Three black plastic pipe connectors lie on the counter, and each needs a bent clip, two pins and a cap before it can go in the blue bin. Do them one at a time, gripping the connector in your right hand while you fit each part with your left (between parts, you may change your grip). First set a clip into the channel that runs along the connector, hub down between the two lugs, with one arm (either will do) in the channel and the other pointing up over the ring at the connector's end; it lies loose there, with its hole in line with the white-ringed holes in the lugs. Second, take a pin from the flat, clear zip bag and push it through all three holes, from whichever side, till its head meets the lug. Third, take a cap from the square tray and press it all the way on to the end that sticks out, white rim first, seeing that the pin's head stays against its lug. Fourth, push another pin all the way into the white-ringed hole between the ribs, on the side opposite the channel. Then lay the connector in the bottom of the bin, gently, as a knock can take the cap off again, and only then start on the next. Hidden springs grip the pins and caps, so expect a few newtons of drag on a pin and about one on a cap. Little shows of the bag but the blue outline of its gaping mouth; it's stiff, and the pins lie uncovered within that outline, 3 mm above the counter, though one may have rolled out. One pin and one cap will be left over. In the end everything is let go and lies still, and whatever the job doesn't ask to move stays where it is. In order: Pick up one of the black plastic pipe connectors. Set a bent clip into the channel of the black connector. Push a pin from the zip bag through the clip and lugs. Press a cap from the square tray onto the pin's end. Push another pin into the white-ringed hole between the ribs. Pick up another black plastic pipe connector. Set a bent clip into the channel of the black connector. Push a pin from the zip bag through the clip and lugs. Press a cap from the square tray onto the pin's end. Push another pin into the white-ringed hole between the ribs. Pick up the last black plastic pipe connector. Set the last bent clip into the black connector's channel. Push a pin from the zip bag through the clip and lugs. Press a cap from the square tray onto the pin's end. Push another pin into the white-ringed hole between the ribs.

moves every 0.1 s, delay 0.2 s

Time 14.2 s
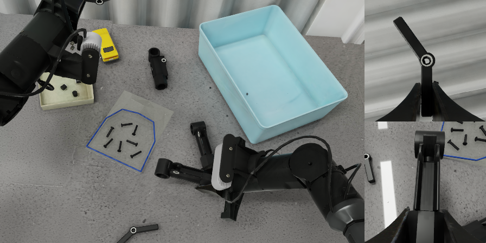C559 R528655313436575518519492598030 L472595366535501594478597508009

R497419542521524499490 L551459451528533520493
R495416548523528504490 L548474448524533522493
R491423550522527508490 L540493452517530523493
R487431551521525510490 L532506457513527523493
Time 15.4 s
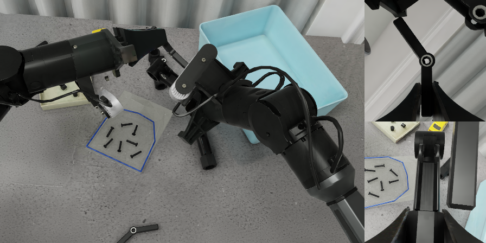C559 R519624338463574556559472576030 L503597347589501545466567566009

R497466514517501506490 L494482500501498495493
R497466514517500506490 L493482500501498495493
R497466514517500506490 L493482500501498495493
R497466513516500505490 L493482500501498495493
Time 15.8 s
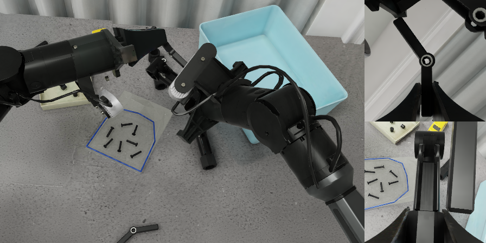C559 R519624338463573557559472575030 L503597347589501545466567566009

R498467513516501505490 L494482500501498495493
R498467513516501505490 L494482500501498495493
R497468513516500505490 L494484500501498496493
R497468513516500505490 L495484499501498496493
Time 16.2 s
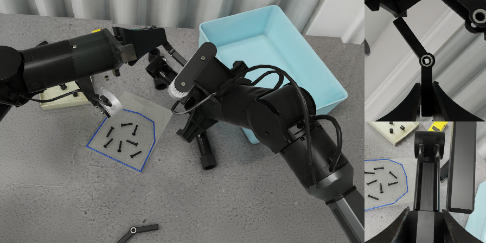C559 R519624338462573557560472575030 L503596347589500545466567566009

R497468513516500505490 L495484499501498496493
R497468513516500505490 L495485499501499497493
R497468513516500505490 L494485499501498497493
R497468513516500505490 L495485499501498497493
R497469512515500505490 L495485499501499497493
R497473509513500505490 L495485499501499497493
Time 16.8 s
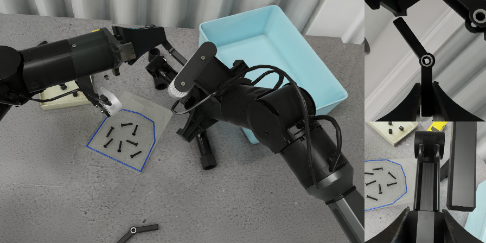C559 R519623339463572558560471575030 L503596347589500546466567566009

R498478507510500505490 L495485499502499497493
R498482505508500504490 L496485498502499497493
R498483505508500504490 L496485498502499497493
R498483505508500504490 L496485498502499497493
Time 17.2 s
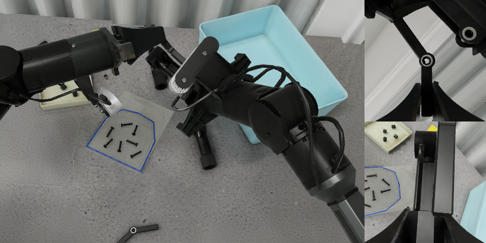C559 R518620340462569562560467573030 L502596347589500546466568566009

R498483505508500504490 L496485498502499497493
R498483505507500504490 L496485498502499497493
R498484505507500504490 L496486498501499497493
R498484505507500504490 L497488498
R498484505507500504490 L498492498
R498484505507500504490 L498494499
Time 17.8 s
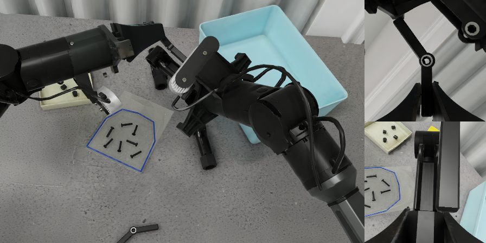C559 R518620340462568562560467573030 L502594347589498546467567566009

R498484505507500504490 L498495499
R498484505507500504490 L498494499
R498486505507500503490 L499495499
R499489504505500502490 L499495499
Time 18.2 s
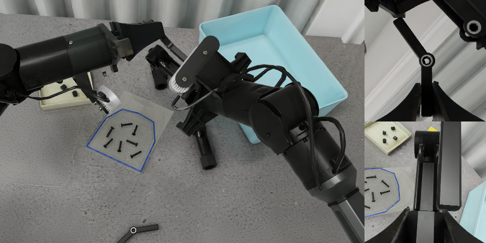C559 R518619341461567563560467573030 L502594347589498546467567566009

R500494502503500501490 L499495499
R500497501 L499495499
R500498501 L498495499
R500498501 L498496499
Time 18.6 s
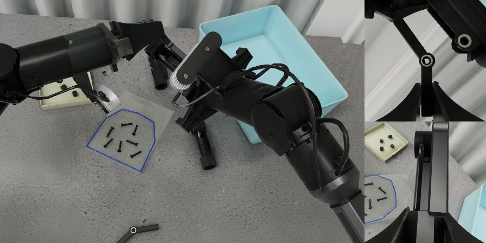C559 R518617342460564566561466571030 L502594347589497546467567566009

R500498501 L499496499
R500498501 L498499499
R500498501 L498501500500500498493
L497505502500500497493
L497509502500501497493
L498511502500501497493
L499511502500502497493
L500510502499502498493
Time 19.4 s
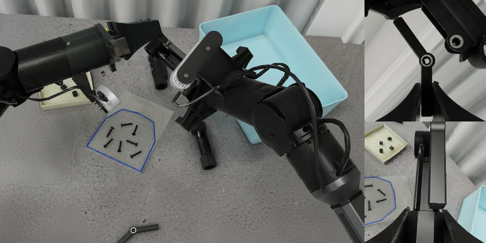C559 R518616342459563566561465571030 L501594348588495548468568566009

L500510501499502498493
L501509500
L502507499
L502506499
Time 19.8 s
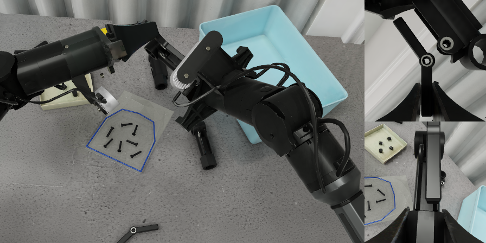C559 R518616342459563566561465571030 L500596349587492548470568566009

L502505499
L502505498
L503506498499503500493
L503506498499503500493
L503505498499503500493
L503505498
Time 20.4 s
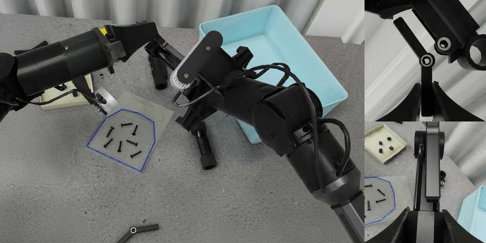C559 R518616342459563566561465571030 L500596349587492548470568567009

L502505498
L502505498
L502505498
L503505498
L503505498
L502504499
L502504499
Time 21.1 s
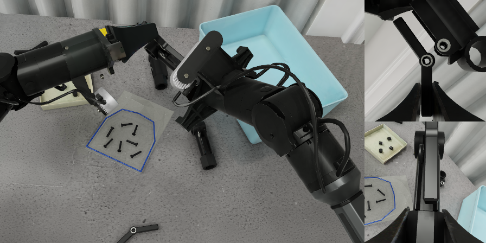C559 R518616342459563566561465571030 L500597349588492547470568567009

L502504499
L502503499
L502503498
L502503498
L502503498
L501503499
L501503499
L502503499
L502503498
L502503499501501501493
L503504499503501502493
L503504499
L502504500
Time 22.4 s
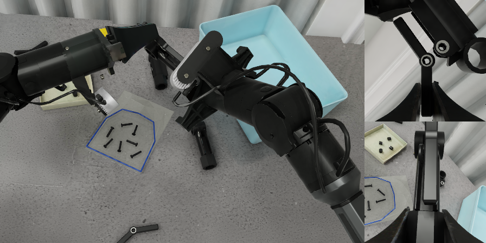C559 R518616342459563566561465571030 L500597349588492547470568567009

L502504500
L502504500
L501503500
L502503499
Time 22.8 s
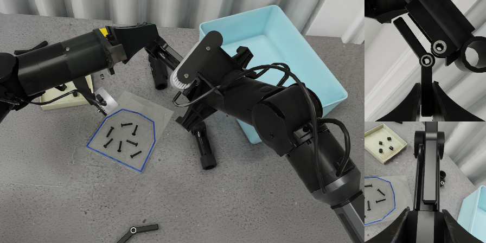C559 R518616342459563566561465571030 L500597349588492547469566569009

L502503499
L502503499
L501503499
L501502499
L501502499
L501502499
L501502499
L502502499
L501502499
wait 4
L501502500
L501503501
L501503502
L501504502
